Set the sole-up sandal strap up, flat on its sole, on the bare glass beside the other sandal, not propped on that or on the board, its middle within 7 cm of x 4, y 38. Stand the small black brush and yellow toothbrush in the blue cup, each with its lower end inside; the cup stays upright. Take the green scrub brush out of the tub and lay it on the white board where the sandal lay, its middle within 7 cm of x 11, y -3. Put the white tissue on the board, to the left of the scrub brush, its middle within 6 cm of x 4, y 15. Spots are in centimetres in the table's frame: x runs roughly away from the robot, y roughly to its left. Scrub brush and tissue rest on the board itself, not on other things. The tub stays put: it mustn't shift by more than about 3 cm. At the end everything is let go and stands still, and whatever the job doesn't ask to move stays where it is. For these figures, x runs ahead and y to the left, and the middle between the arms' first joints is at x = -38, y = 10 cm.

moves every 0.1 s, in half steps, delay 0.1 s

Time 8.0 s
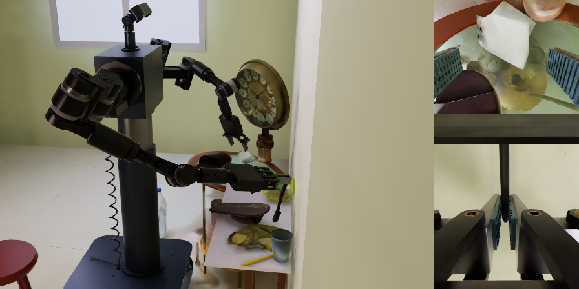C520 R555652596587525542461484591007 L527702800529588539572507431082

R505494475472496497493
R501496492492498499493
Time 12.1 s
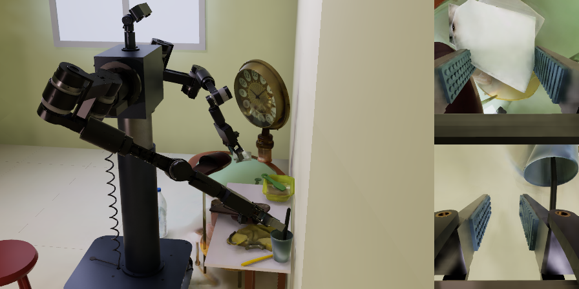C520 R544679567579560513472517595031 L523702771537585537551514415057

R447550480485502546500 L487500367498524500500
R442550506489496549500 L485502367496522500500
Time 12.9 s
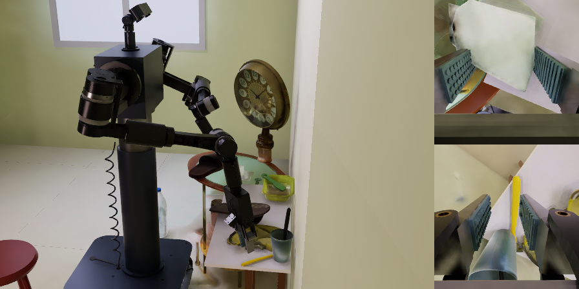C520 R521702576516598509455499589031 L518703716547586519521510403057

R497504512 L485504399500520498500
L492502445500512500500
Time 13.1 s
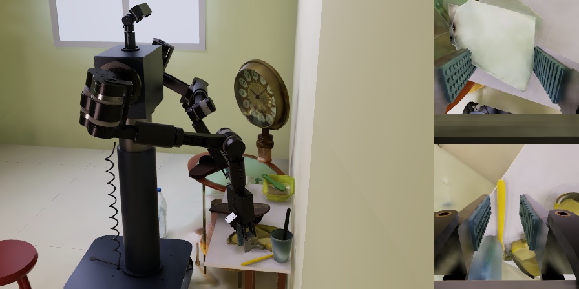C520 R520704579510599510453496588031 L517704705549586515514510401057

L496500484
hold
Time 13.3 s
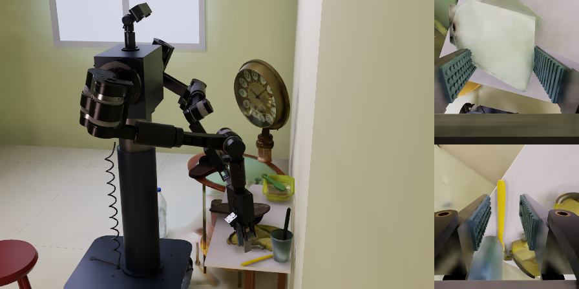C520 R520704579510599510453496588031 L515704699550586513510509401057

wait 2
R504528496 L502512502498500502490
R509556493496500500500 L502524502494500503490
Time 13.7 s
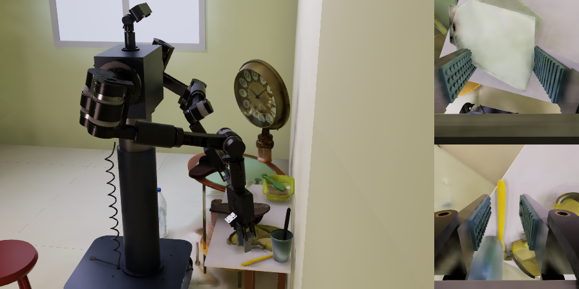C520 R520705578510599510454496588031 L516704699550586513510509401057

R506564499 L502522502
R505560506 L502518502498500502490
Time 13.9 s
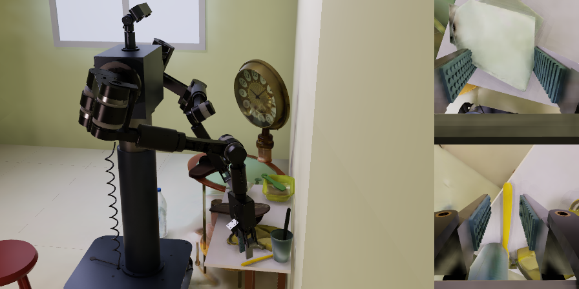C520 R521710577510599509453497588031 L516707700549587512510508401056

R504544504 L502516500
R502530504 L500514500
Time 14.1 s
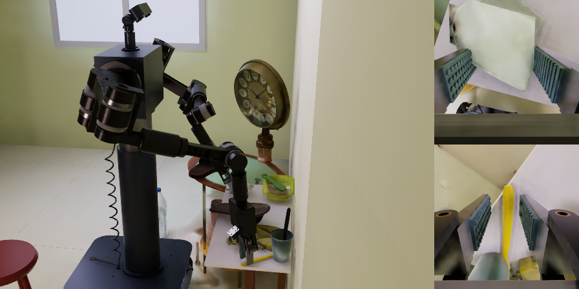C520 R522716578510599508454497589031 L516708700548587511510507401056

R502516502500500500469 L500508500500500500529
R500506502500500500469 L500504500500500500529
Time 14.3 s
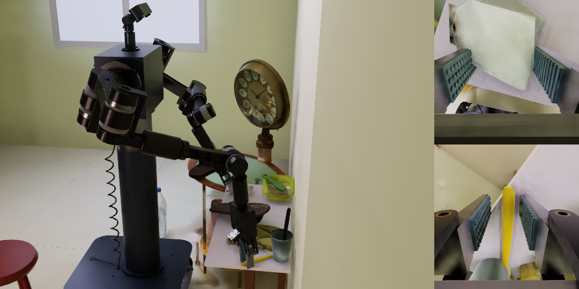C520 R522719578510599508454497589025 L516710700548587511510507401058

R500502502500500500480 L500502500500500500523
R500500500500500500488 L500500500500500500507
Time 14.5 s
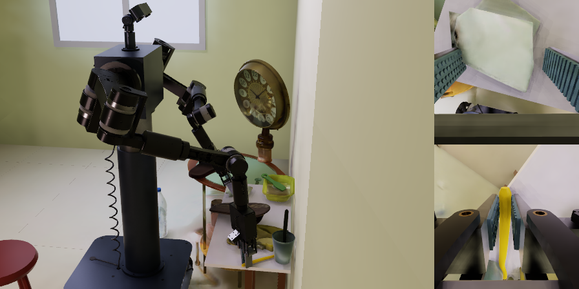C520 R522719578510599508453497588012 L516710700548587511510507401080

R500500500500500500488
R500500500500500500488
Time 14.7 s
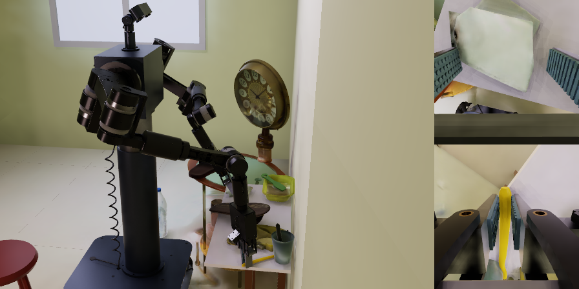C520 R522719578510599508453497588012 L516710700548587511510507401083

hold
hold
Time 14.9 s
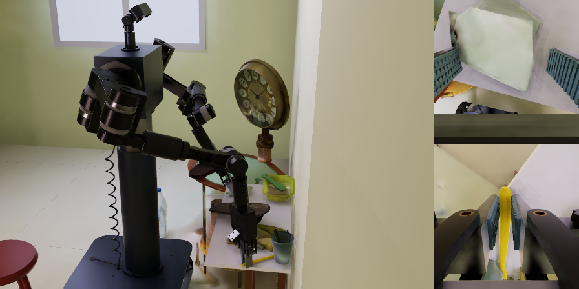C520 R522719578510599508453497588012 L516710700548587511510507401083

hold
hold
